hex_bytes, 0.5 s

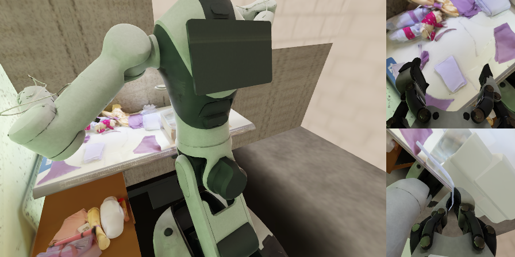R -27 287 960, -27 96 -1, 32 10 94, 2. L -498 432 748, 14 68 72, 97 5 -24, 97. Camera 629, 0 55 84, 100 0 0

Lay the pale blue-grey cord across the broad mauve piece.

9375FA8D97E37E1760FFF7748CD82E6D275596F46E
